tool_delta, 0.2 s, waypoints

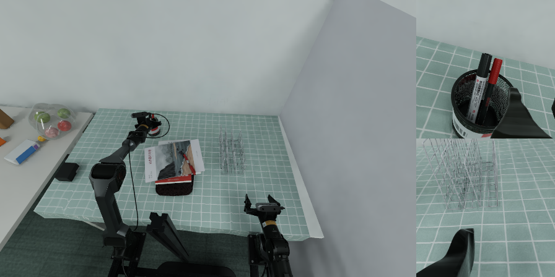R 245 778 282, -6 35 94, 99 10 2, 100. L -304 744 718, 6 40 91, 98 -18 2, 34. Camera 904, 2 79 62, 100 -3 0

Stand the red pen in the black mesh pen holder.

R500500500 L489523475499485493499
